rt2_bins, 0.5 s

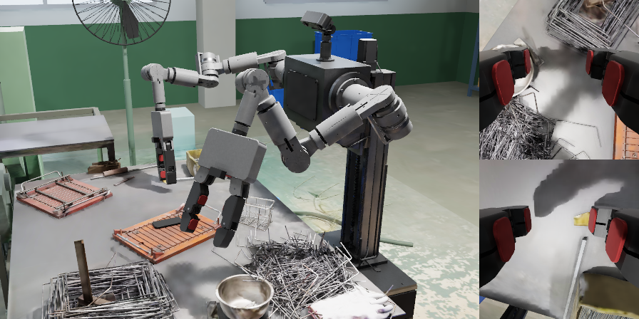R 540 -318 38, -1 23 -97, 3 -97 -23, 106. L 610 470 186, 44 23 -87, 48 -88 1, 106. Camera 949 1676 859, -32 -88 -34, -94 34 0

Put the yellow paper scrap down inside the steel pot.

0 117 164 128 127 127 171 0 175 54 133 146 103 73 0
